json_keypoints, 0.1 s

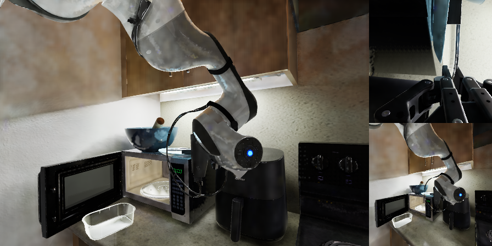R 717 -117 311, 87 47 -13, 12 6 99, 11. Camera 6 -293 425, 93 37 0, 37 -93 -2
{"arm": {"points": [612.3, -173.1, 327.4, 715.2, -117.6, 296.1, 718.9, -115.8, 326.3]}}

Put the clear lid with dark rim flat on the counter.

{"arm": {"points": [611.5, -173.1, 353.8, 716.0, -116.8, 333.6, 717.5, -116.1, 353.5]}}
